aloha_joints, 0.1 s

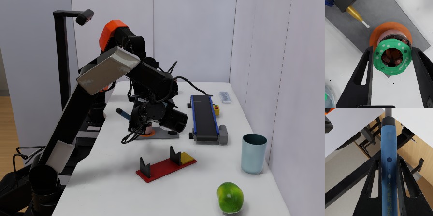R joints 11 116 -87 84 55 -6, 223 -146 121, -43 75 -51, -17 -62 -77, 15. L joints -57 122 -110 56 9 -18, 266 -19 80, 23 -18 -96, -59 -81 1, 40. Camera 354 -1099 573, -3 92 -40, 100 4 0
[-1.002, 2.125, -1.923, 0.983, 0.156, -0.314, 0.42, 0.189, 2.027, -1.518, 1.472, 0.954, -0.098, 0.16]

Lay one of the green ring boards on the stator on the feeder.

[-1.005, 2.127, -1.915, 0.977, 0.160, -0.316, 0.36, 0.189, 2.027, -1.518, 1.472, 0.954, -0.098, 0.00]
